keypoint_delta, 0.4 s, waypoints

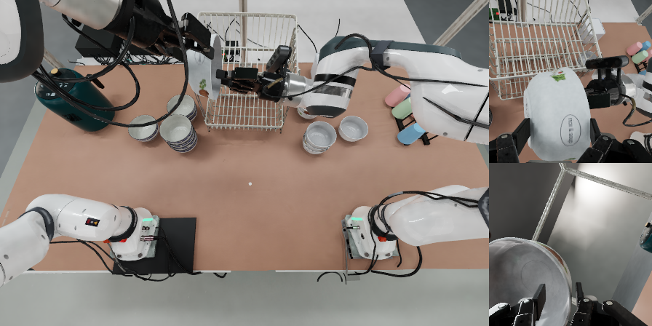R -73 397 400, -97 -23 3, -20 89 41, 39. L -105 294 355, 44 82 38, 89 -34 -30, 73. Camera 936, -1 93 36, 100 2 0

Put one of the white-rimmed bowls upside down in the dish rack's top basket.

R621518506485531509503544508 L469478505443541472517501462
